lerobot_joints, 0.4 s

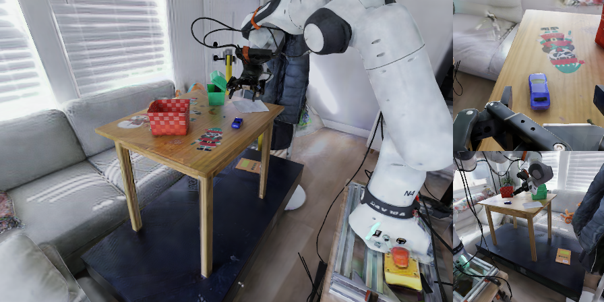R joints 5 33 -47 -90 59 60 37, 530 -84 84, -15 87 -46, 99 17 0, 87. Camera 145 670 366, 44 -73 -52, -86 -51 1
{"j1.pos": 5.4, "j2.pos": 32.9, "j3.pos": -46.7, "j4.pos": -90.2, "j5.pos": 59.3, "j6.pos": 59.9, "j7.pos": 36.8, "grip.pos": 100}

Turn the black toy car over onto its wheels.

{"j1.pos": 5.1, "j2.pos": 32.5, "j3.pos": -46.7, "j4.pos": -89.9, "j5.pos": 58.6, "j6.pos": 59.4, "j7.pos": 37.2, "grip.pos": 100}
